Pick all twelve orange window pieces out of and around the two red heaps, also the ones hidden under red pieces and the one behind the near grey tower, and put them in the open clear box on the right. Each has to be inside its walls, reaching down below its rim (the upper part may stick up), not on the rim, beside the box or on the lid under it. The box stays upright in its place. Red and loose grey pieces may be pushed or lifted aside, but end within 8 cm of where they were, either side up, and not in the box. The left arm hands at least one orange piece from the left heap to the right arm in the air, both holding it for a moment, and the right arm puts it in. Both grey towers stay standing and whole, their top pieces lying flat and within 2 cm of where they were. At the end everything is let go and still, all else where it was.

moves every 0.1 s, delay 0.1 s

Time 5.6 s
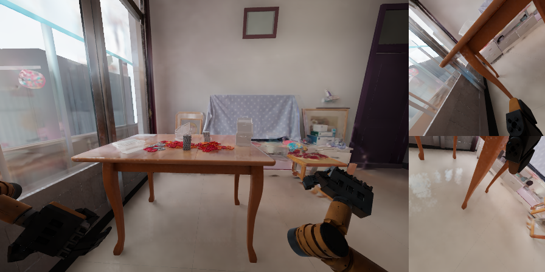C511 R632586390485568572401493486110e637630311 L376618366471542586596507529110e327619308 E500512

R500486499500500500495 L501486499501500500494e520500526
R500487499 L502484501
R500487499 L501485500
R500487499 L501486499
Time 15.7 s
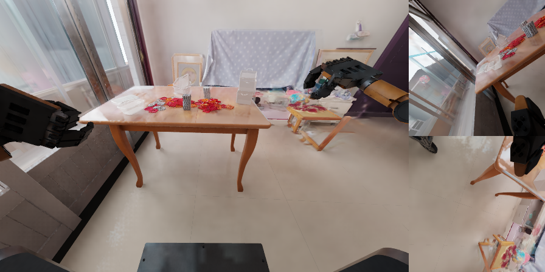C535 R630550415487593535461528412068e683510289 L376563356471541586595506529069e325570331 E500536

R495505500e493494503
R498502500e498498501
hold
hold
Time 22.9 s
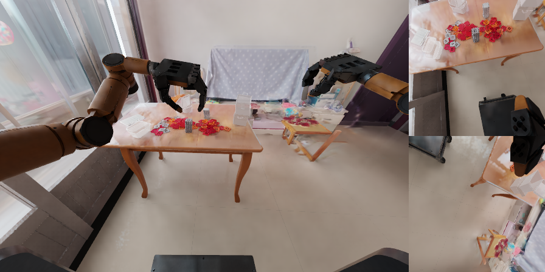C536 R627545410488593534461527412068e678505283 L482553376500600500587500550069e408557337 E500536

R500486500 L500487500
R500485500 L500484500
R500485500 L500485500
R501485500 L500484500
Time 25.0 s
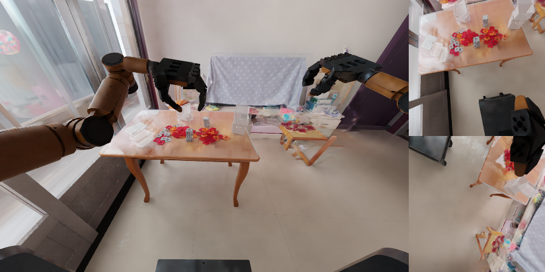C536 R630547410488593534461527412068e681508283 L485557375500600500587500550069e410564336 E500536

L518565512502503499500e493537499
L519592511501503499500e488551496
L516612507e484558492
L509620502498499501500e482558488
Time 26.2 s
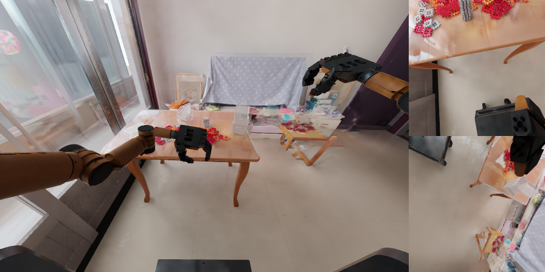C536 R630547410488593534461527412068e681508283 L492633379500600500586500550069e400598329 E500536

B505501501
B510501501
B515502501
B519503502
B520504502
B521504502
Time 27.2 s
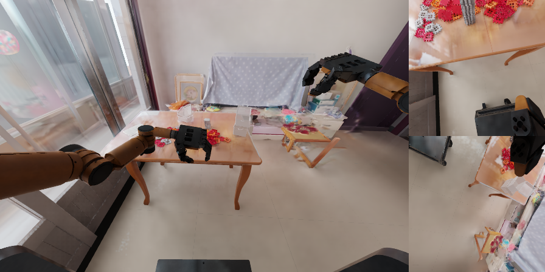C536 R629548413488593534461527412068e680509285 L491633382500600500587500550069e399598332 E500536

B521505503
B521505503
B521504503
B521504502
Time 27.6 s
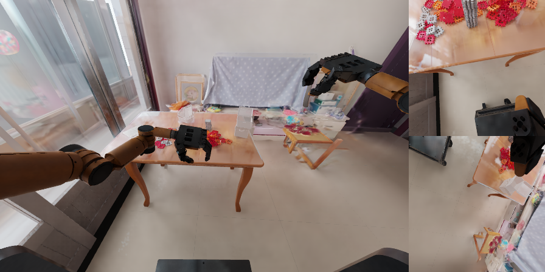C536 R629547414488593534462527412068e681508286 L492633382500600500586500551069e400597332 E500536

B521504502
B521504502
B521505502
B521505502
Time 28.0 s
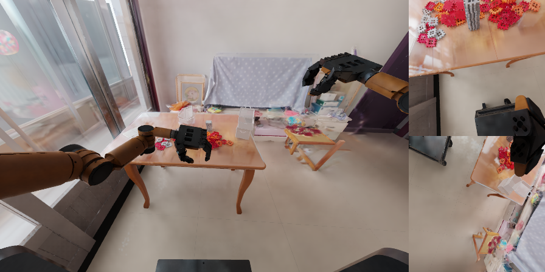C536 R628546415488593534461527412068e679507286 L490632384500600500587500550069e398596335 E500536

B521505502
B521505503
B521504503
B521504502
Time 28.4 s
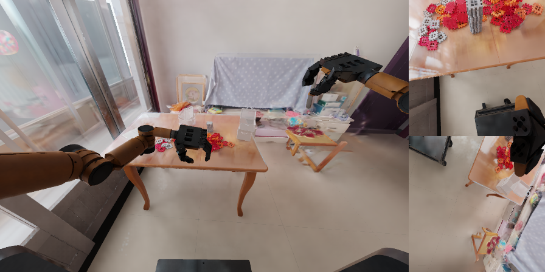C536 R629546414488593534461527412068e680507286 L491632383500600500587500550069e399597334 E500536

B521504502
B521504502
B521505502
B521505503
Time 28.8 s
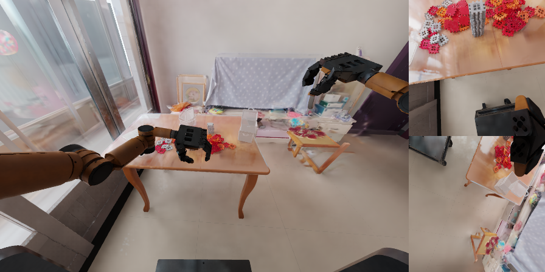C536 R625543414488593534461527412068e676504286 L487629383500600500587500550069e395593334 E500536

B521505503
B521505502
B521504502
B521504502
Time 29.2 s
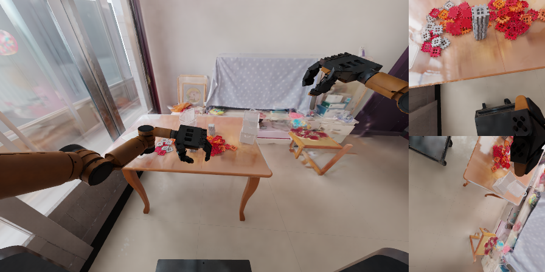C535 R628545413488593534461527412068e679506285 L490631382500600500587500550069e398596333 E500536

B521504503
B521504503
B521505502
B521505502
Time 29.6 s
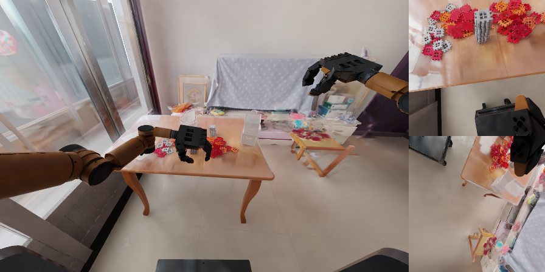C536 R627550414488593534462527412068e679511286 L490636382500600500586500550069e398601332 E500536

B521505502
B521504502
B521504502
B521504503
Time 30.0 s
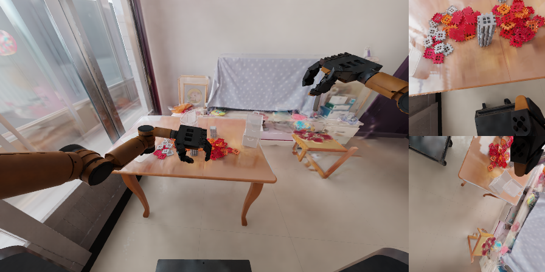C536 R629548415488593534461527412068e680509287 L491633384500600500587500550069e399598335 E500536

B521504503
B521505503
B521505502
B521505502
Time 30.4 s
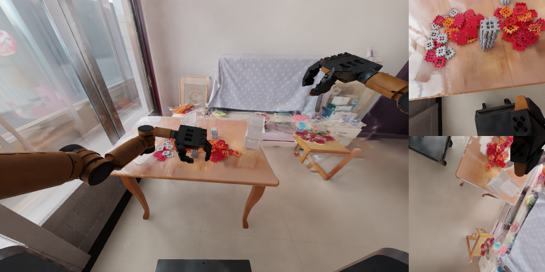C536 R624545413488593534462527412068e675506286 L486630382500600500586500550069e394595331 E500536

B521504502
B521504502
B521504502
B521504503
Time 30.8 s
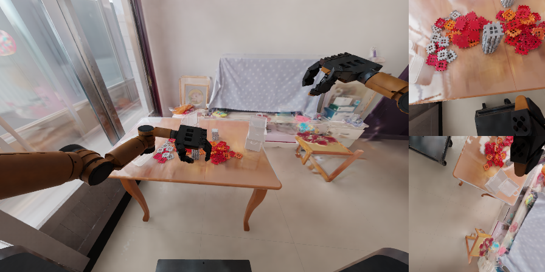C536 R629545412488593534461527412068e680507284 L491631381500600500587500550069e399596331 E500536

B521505503
B521505502
B521505502
B521505502
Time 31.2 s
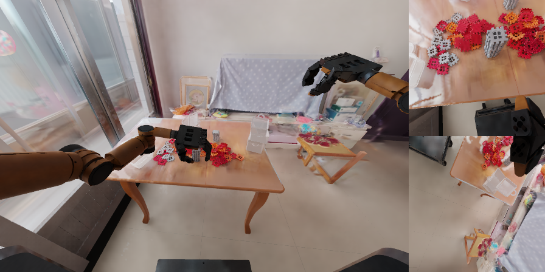C536 R630547414488593534462527412068e681509286 L492633382500600500586500550069e400598332 E500536

B521504503
B522504503
B522504502
B522504502
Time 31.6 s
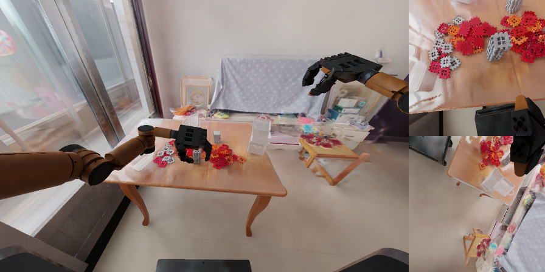C535 R628546414488593534461527412068e679507287 L490631383500600500587500550069e398596333 E500536

B521504502
B521505502
B521505503
B521505503
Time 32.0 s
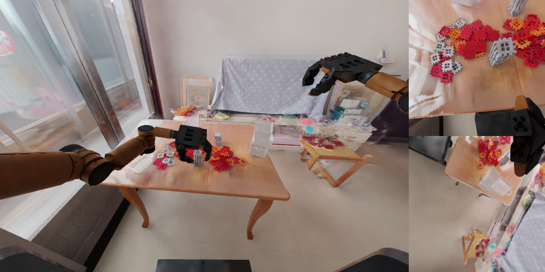C536 R631547411488593534460527412068e681508283 L492633381500600500587500549069e400597332 E500536

B521505503
B521504502
B521504502
B521504502
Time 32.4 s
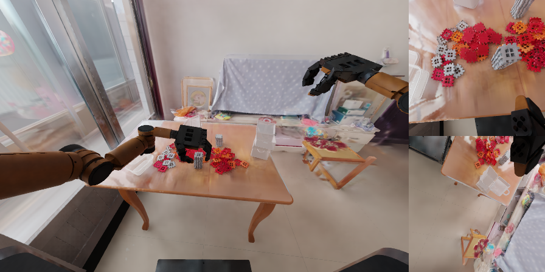C536 R629546415488593534461527412068e681507287 L492632383500600500586500550069e400596334 E500536

B521504502
B521504502
B521505503
B521505503
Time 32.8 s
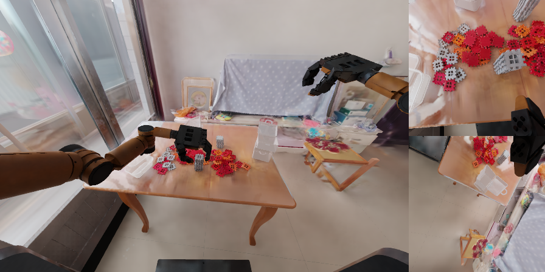C536 R627544416488593534462527411068e679505288 L489630383500600500586500551069e398594332 E500536

B521505502
B521505503
B521504503
B521504502
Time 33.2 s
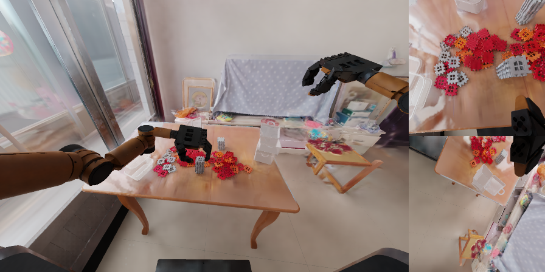C536 R628548408488593534461527412068e679509280 L490634377500600500587500550069e398598327 E500536

B521504502
B521504502
B521504502
B521504502
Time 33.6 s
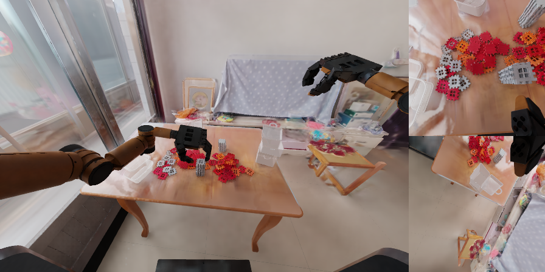C536 R628547413488593534461527412068e679508285 L490632381500600500587500550069e398597332 E500536

B521505503
B521505503
B521505503
B521505502
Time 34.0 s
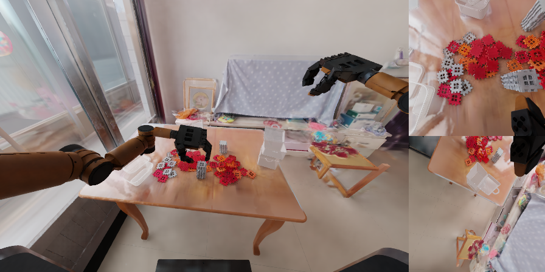C536 R630545413488593534462527411068e682506285 L492630380500600500586500551069e400595330 E500536

B521504502
B521504502
B521504502
B522504502
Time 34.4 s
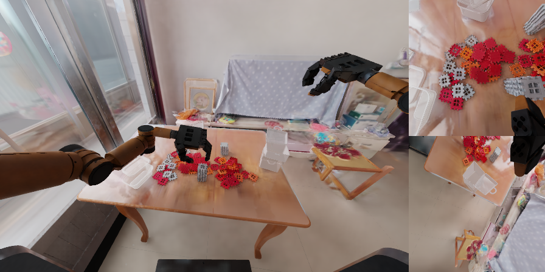C535 R630544414488593534461527412068e680505285 L491630384500600500587500549069e399595335 E500536

B522504502
B522505503
B521505503
B521505503
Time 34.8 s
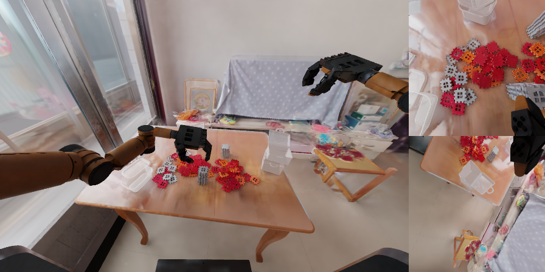C536 R626547415488593534461527412068e677508287 L488632384500600500587500550069e396597334 E500536

B521504502
B521504502
B521504502
B521504502
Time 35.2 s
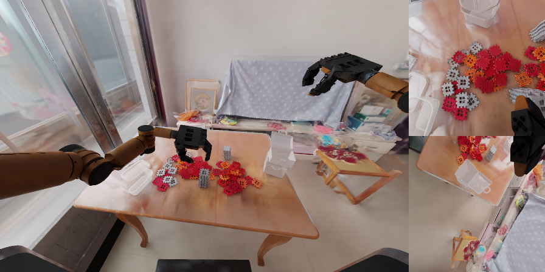C535 R629552418488593534462527412068e681513290 L491637385500600500586500551069e399602335 E500536

B521505502
B521505503
B521505503
B521504502
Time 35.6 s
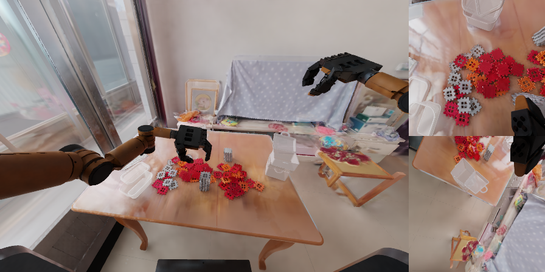C535 R627546415488593534461527412068e678508287 L489632384500600500587500550069e397597334 E500536

B521504502
B516503502
B511503501
B507502501
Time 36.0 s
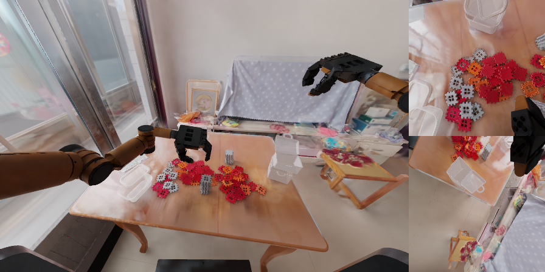C536 R629546413488593534461527412068e680507285 L491631382500600500587500550069e399596332 E500536

hold
hold
hold
hold
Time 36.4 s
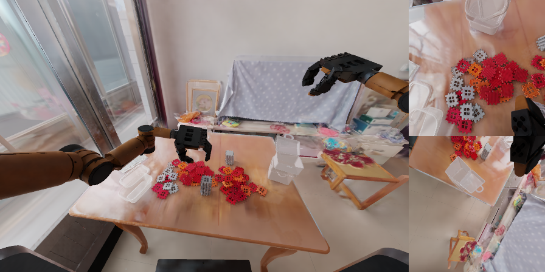C536 R627548416488593534462527411068e680509288 L490634383500600500586500551069e398599332 E500536

hold
L503494502502499498500e500503498
L509479508506498492500e502509495
L512461515510496486500e504513491
L508448522513492482500e505518487
L497442529515489481500e505522484
